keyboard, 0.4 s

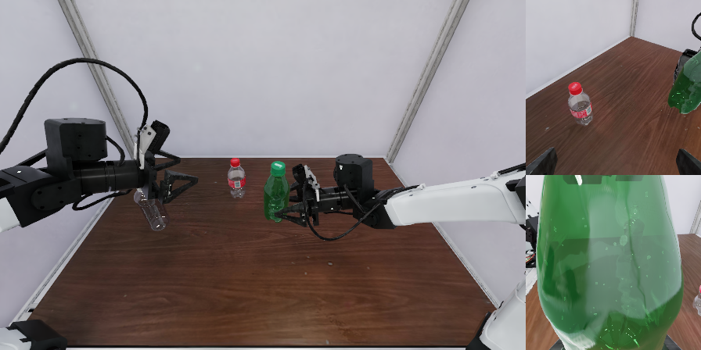R 40 398 368, -98 20 3, 3 1 100, 54. L -179 305 388, 73 36 58, 62 0 -78, 93. Camera 575, 0 63 77, 100 0 0

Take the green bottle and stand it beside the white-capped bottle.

R> a23 w5 q1 x5 L> d31 f8 s6 k1 e10
